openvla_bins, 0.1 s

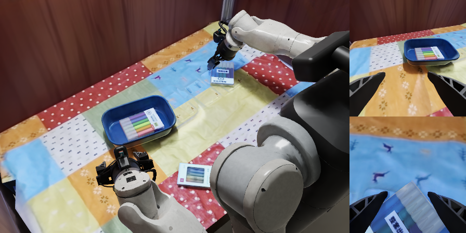R 178 -218 1352, -30 37 88, 70 -54 46, 82. L -154 125 911, -28 -23 93, 94 -27 22, 82. Camera 933, 0 -63 -78

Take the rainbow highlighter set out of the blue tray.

132 133 123 125 137 134 255 128 128 128 128 128 128 255
